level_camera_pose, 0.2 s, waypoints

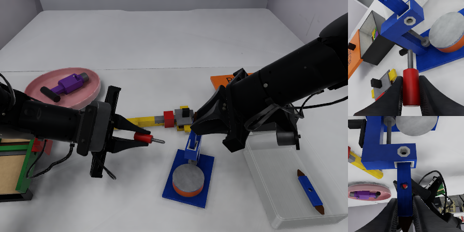R 46 268 278, -69 70 18, -26 -1 -96, 16. L -61 338 311, 87 45 21, -20 70 -68, 15. Camera 427, 0 67 74, 100 0 0
R511567320431570518474499404016 L485585328587545521480570432015

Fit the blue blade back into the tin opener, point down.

R511569320431570519473500404000 L485585328587545521480570432000
